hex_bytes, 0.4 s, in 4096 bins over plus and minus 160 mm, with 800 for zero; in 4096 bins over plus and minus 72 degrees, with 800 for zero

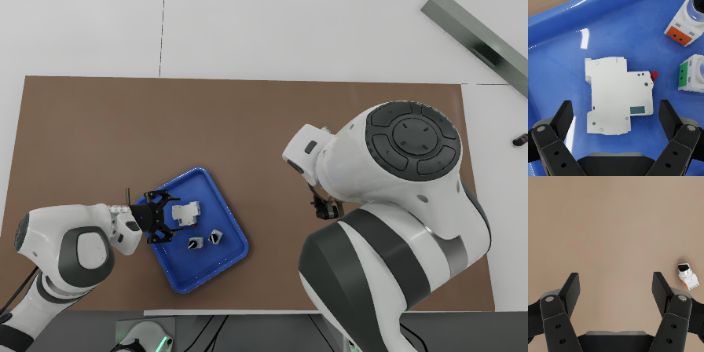R 123 503 54, 1 100 0, -14 0 99, 71. L -246 708 -11, 52 85 8, 14 0 -99, 87. Camera 751, 2 99 15, 100 -2 0

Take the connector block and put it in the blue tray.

80080080080080080031E8088034D5800800800000
